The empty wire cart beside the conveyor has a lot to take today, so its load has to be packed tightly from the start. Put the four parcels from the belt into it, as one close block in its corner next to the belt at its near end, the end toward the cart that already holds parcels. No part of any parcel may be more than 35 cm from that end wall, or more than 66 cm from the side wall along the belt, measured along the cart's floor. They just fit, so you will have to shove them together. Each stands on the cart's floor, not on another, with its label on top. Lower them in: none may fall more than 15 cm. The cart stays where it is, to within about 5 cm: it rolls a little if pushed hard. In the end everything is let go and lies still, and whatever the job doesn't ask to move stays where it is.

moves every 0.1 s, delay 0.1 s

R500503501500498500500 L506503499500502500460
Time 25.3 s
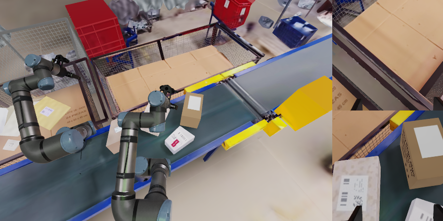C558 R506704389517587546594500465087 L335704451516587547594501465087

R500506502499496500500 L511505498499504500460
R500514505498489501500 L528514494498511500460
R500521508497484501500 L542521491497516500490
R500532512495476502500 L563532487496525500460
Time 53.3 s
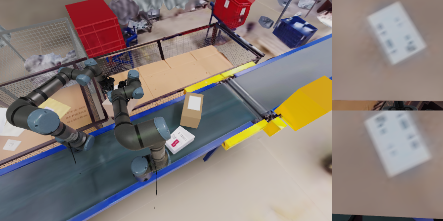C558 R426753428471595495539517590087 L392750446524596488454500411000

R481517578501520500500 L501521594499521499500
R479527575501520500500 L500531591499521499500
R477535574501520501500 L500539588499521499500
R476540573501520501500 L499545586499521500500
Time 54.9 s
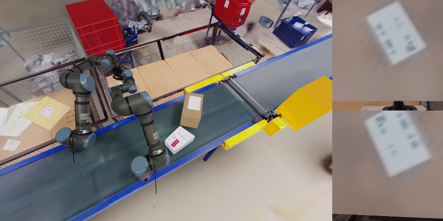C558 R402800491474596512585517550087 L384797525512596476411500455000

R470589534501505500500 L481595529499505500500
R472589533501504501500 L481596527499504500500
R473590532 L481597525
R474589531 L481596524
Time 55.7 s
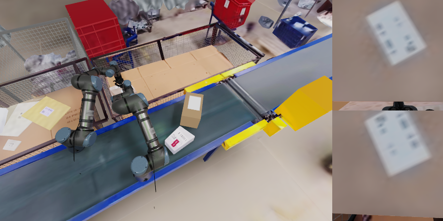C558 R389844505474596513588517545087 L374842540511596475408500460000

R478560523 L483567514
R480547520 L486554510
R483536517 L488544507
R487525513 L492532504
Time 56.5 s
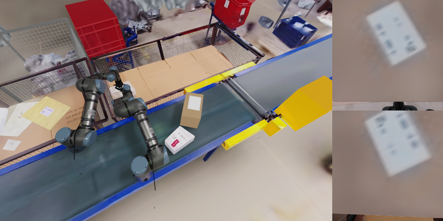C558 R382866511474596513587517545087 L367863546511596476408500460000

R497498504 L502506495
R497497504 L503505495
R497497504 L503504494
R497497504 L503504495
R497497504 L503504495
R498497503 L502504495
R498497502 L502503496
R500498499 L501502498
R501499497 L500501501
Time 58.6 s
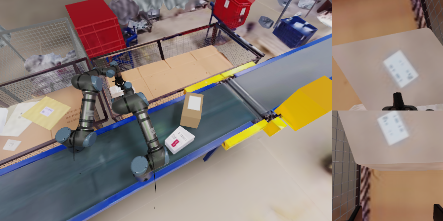C558 R393842499475596515587516546087 L374840538509597476404501471000

R560421440 L554424438504519499500
R561421439 L554424437504520498500
R562425438 L555426436504521498500
R564428436501499499500 L556428434505523497500
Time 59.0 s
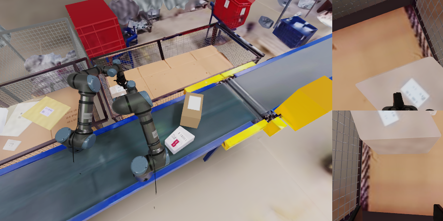C558 R409820484476596515587514548087 L389819522506597478401503488000

R566435433 L559433431505527497500
R567440430501498500500 L560437429506531496500
R570447427 L563442427506535495500
R571452425 L564446425506538494500
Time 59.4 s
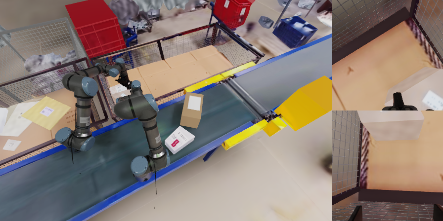C558 R425804468476596515586514549087 L403803507504598481401506510000

R573455423500498501500 L565448424506540493500
R573457422 L566450424506541492500
R574459421 L567451423505542492500
R574460421500498502500 L567451422505542491500
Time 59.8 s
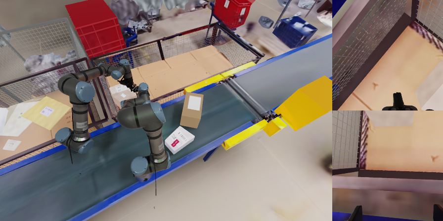C558 R443792450475596515585514550087 L419790489504599485410510542000

R575463421 L568455421504542491500
R575466420 L568459420503542491500
R576472420500498501500 L570467418502542491500
R576477419 L571473417501542491500
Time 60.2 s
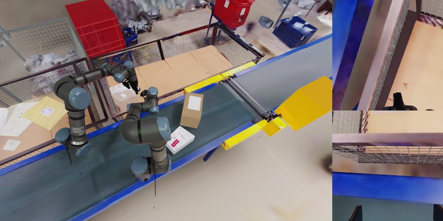C558 R461783431474595515584515551087 L436779471506599486431514571000

R577483418500498501500 L572480416500542491500
R577487417 L573485415499542490500
R578489417 L574488414498542490500
R578491417500498501500 L574490414497542491500
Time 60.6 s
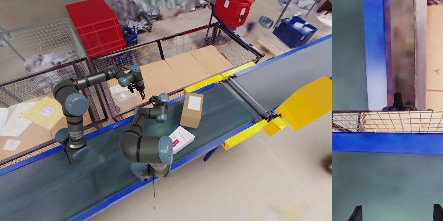C558 R480778412473595514584516553087 L454774451509598484461518590000

R578492416 L574493413496542491500
R578492416 L574494413496542492500
R578492416500498501500 L574495413495541492500
R578492416 L574495413494541493500
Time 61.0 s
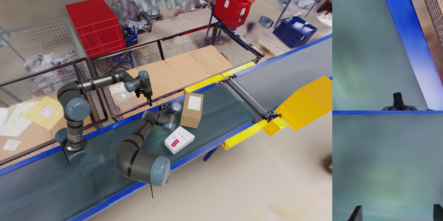C558 R500776392472595514583516554087 L472772431510597478496522597000

R578492416500498501500 L574496413493541493500
R578492417 L573496413493541494500
R577493418500498500500 L572497414493540495500
R576494419 L571498414492539496500
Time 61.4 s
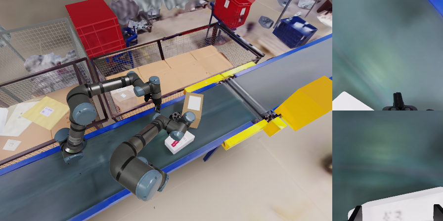C558 R517775375472595513582517555087 L488770413507595471526526593000

R569496427500498500500 L564500423493535497500
R562497435 L556501431493531497500
R548498450 L543502446495524498500
R536498462 L532502459496518499500
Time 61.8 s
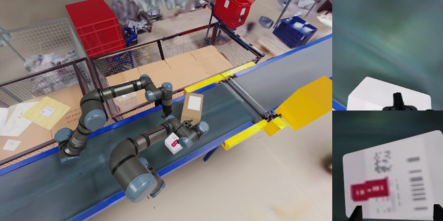C558 R535773357471595513581517556087 L505770394500593464555530578000

R523499476 L520502473497511499500
R514499485 L512502484498507500500
R508500492 L506502491499503500500
R504500496 L503502495
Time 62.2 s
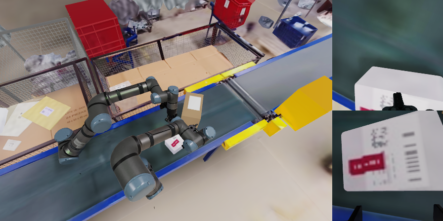C558 R543773348471595513581517557087 L513770385496592461565531569000

R502500498 L501502497
L501502498
L500502499
hold
R501505501 L501506498
R501510501 L501512498
R500524502 L503525496500500499500
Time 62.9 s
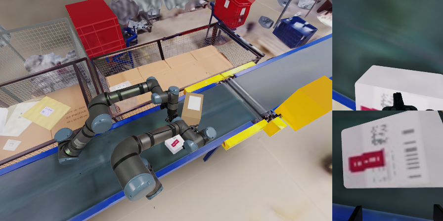C558 R544773348471595513581517557087 L513770384496592461566532568000

R498536503 L504537494
R497544503500500501500 L504545493
R497548504 L504550493500500499500
R496547504 L504550493
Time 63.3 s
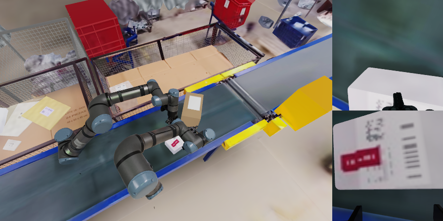C558 R544780348471595513581517557087 L514777383497592461566531568000

R496546504 L503548494
R495540505 L504542493
R495534506 L504536493
R493524507 L505526491
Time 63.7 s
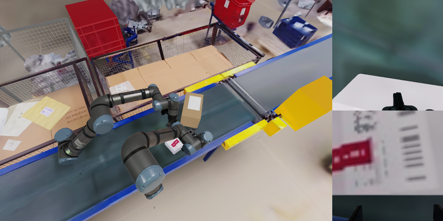C558 R543791349471595513580517557087 L515788382497592461567530568000

R492516508 L506518490
R493508508 L506509490
R493502508 L506504490
R495494507 L505495492
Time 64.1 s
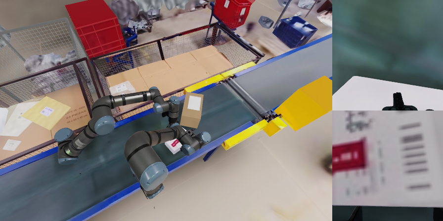C558 R542796351470595513580517557087 L516792380497592461567530568000

R496488506 L504488493
R496477504 L503478493
R497469504 L503470494
R498469503 L502470494
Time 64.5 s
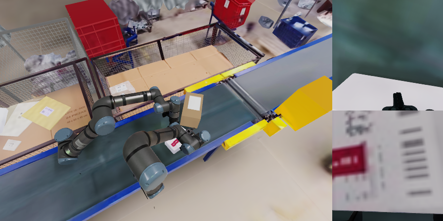C558 R541793351470595512581518557087 L517790379497592461566531568000

R498472503 L502471495
R499480503 L502479495
R499487503 L502486495
R499493503 L502491495
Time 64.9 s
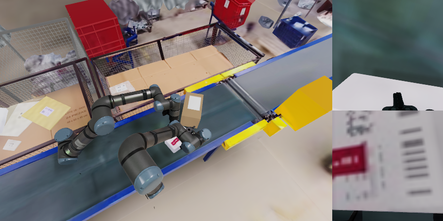C558 R541787351471595512581518557087 L517785379497592461566531568000

R499496503 L502494495
R499497503 L502495495
R499498503 L502496495
R498498503 L502496495
R498499503 L502497495
R498499503 L502497495
R497496504501499500500 L499494496
R495493506 L497491497500499499500
R489484511501497500500 L490481501500497499500
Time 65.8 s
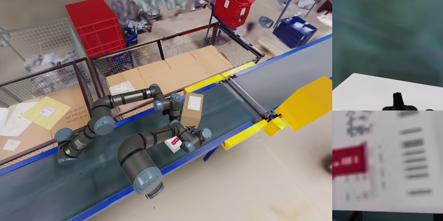C558 R541786352471595512581518557087 L517783379497592462566531568000

R484475515501495500500 L483473505500496499500
R476462523501493500500 L473460511500493499500
R470452529501491500500 L465450515499491499500
R463441535501489500500 L457439519499489499500
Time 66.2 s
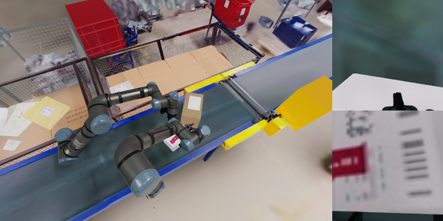C558 R538782354471595512579517559087 L514779381498592462564531570000

R458433539501487500500 L451432522499488499500
R454428542501486500500 L447427525500487499500
R452426544500486501500 L444425526500486499500
R451431549500485501500 L444430530500486500500
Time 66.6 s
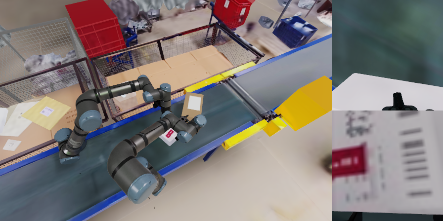C558 R528766363470595509572517567087 L502763387502592462557531577000

R452437553500485501500 L444436533499485500500
R453450561500484500500 L447450540499485500500
R455461567500484500500 L449461546499484500500
R457477577500483499500 L452477554499484501500
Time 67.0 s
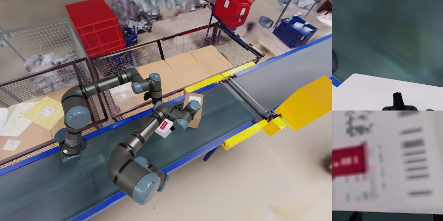C558 R518751375469595504563517576087 L488748396506592462546531583000

R459490584500483499500 L454490561499483501500
R461501590499482499500 L456501567499483501500
R462509595499482499500 L457508571499483501500
R463514597499482498500 L459512573499483501500
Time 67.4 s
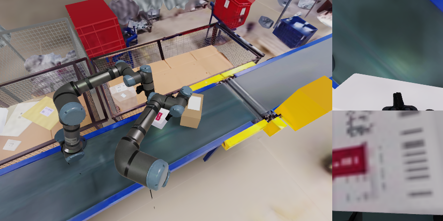C558 R509747391470595500553517583087 L477744408510592463536532588000

R463517598499481498500 L459515574499483501500
R462520598500481498500 L460518574499483501500
R461523598500481499500 L460521573499482501500
R461526597500481499500 L461524573499482501500
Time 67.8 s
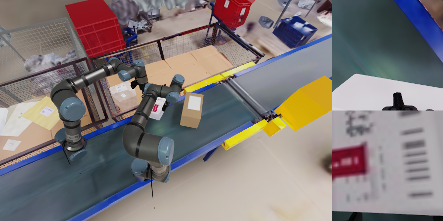C558 R500751417472596494539517591087 L465748429514592463521533592000

R460529596500482499500 L461527572499482501500
R460532595500482499500 L462530571499483501500
R460535595500482499500 L463534571499483501500
R459536594500481499500 L463536570499483500500
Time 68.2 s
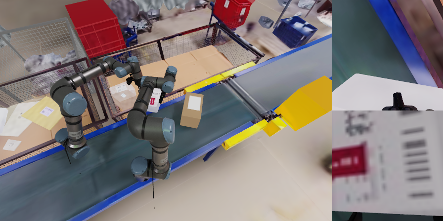C558 R491757440475596489525517595087 L455754446519592465506534594000

R458537594500481499500 L464537570499483500500
R457538593500481499500 L464537569498483500500
R457538593500482499500 L465537569498482500500
R457538592500482499500 L466537569498482500500
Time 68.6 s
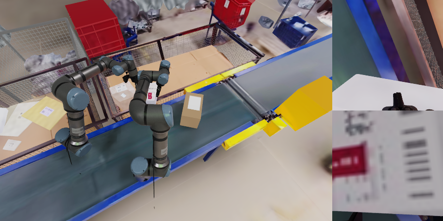C558 R482766463478596486510517598087 L446763463523592468492535593000

R457539592500482499500 L466537569499482500500
R456539591500482499500 L467538569499483500500
R456539591500481499500 L468538569499483500500
R459544585500482499500 L471542564499483500500
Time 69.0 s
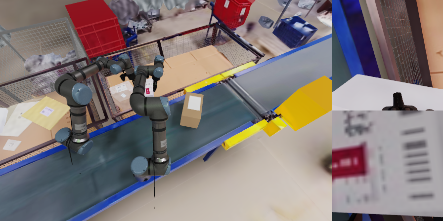C558 R474774482481597483497517599087 L438771478526592470480536591000

R461548578500482499500 L475546559499483500500
R467557565500483500500 L481555547499484500500
R473565554500484500500 L487562538499485500500
R480576538500485500500 L495573523499486499500
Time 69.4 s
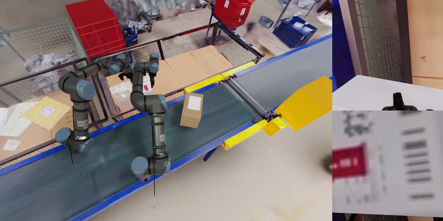C558 R465786505485597480481517597087 L430783494530591473466537586000

R487585526499486500500 L501582512499487499500
R492592515499487500500 L506589502500487499500
R495597508499487500500 L510594496500488499500
R497600502500488500500 L512597492500489499500
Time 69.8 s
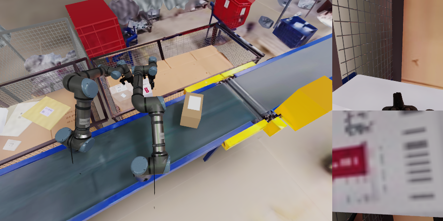C558 R462805512488597479470517594087 L429802498533591476456538582000

R499602499500489500500 L514598489500490499500
R501603495500490500500 L515599487500491499500
R502603493499491501500 L516599486500491500500
R503602491499492501500 L516598486500493500500
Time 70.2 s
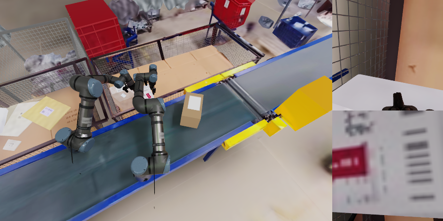C558 R463826513490597478463517591087 L431823497535591478450538578000

R504601489499493501500 L516597485501494499500
R503597488499495501500 L515592486501495499500
R502593488499496501500 L513588487501496499500
R500583489499497501500 L510579490501497499500
